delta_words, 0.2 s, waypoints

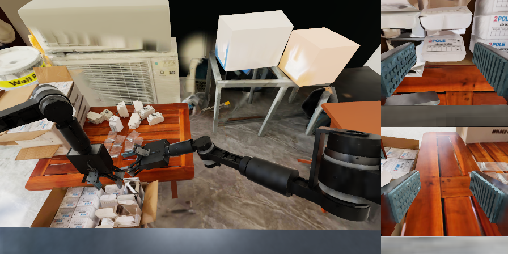R -271 647 363, -91 41 1, 1 0 100, 60. L -289 639 263, 4 99 -11, -100 4 -3, 67. Base. Camera 704, 0 76 65, 100 0 0

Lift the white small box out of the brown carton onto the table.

R right 0 tipaway 0 open 2 L down 4 near 1 open 3 B500500500
